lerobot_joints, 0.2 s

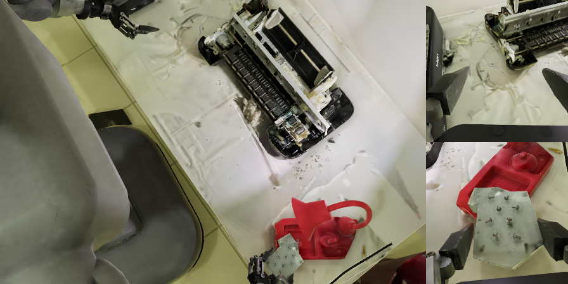R joints -105 41 22 94 43 5 -2, 282 -356 53, 70 21 -69, 23 -97 -7, 75. L joints 117 -55 -45 -115 -27 4 11, 298 337 185, 79 -21 -58, -26 -96 -2, 88. Camera 168 -204 1103, 10 19 -98, 87 -49 0
{"right_j1.pos": -105.1, "right_j2.pos": 41.2, "right_j3.pos": 21.5, "right_j4.pos": 93.7, "right_j5.pos": 42.7, "right_j6.pos": 5.3, "right_j7.pos": -1.6, "right_grip.pos": 85, "left_j1.pos": 116.9, "left_j2.pos": -54.6, "left_j3.pos": -44.9, "left_j4.pos": -114.7, "left_j5.pos": -26.6, "left_j6.pos": 4.0, "left_j7.pos": 11.1, "left_grip.pos": 100}

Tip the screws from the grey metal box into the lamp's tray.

{"right_j1.pos": -105.5, "right_j2.pos": 39.8, "right_j3.pos": 22.3, "right_j4.pos": 96.1, "right_j5.pos": 44.4, "right_j6.pos": 1.2, "right_j7.pos": -0.7, "right_grip.pos": 37, "left_j1.pos": 116.9, "left_j2.pos": -54.6, "left_j3.pos": -44.9, "left_j4.pos": -114.7, "left_j5.pos": -26.6, "left_j6.pos": 4.0, "left_j7.pos": 11.1, "left_grip.pos": 100}
